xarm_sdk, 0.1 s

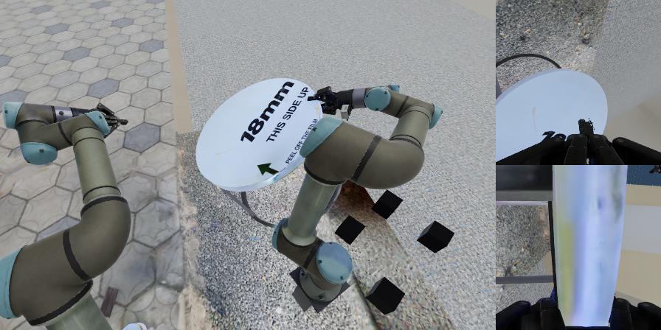R 522 -592 664, 78 49 -39, 21 38 90, 47. L 791 120 698, 11 -84 -54, 83 -22 51, 1. Camera -69 118 1321, 53 -34 -77, -54 -84 0
right.set_servo_cartesian([522.3, -592.2, 663.5, 113.6, 11.2, 127.1])
right.set_gripper_position(455)
left.set_servo_cartesian([790.6, 120.0, 698.5, 136.4, 42.0, 42.4])
left.set_gripper_position(7)

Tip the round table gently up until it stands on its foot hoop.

right.set_servo_cartesian([519.0, -600.5, 659.5, 112.9, 11.1, 127.0])
right.set_gripper_position(313)
left.set_gripper_position(4)
